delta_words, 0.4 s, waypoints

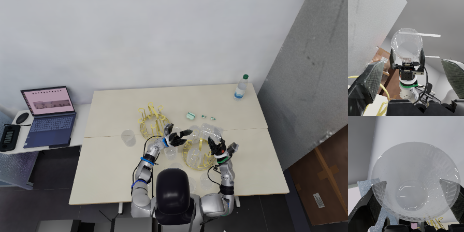R 154 802 426, -39 -71 59, 44 42 79, 75. L 44 851 445, 81 -58 -5, -39 -47 -80, 81. Camera 1128, -2 83 55, 100 3 0

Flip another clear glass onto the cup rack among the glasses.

R left 4 up 4 near 9 tipaway 2 ccw 1 tipleft 2 close 17 L right 9 up 11 near 3 tipright 1 open 1
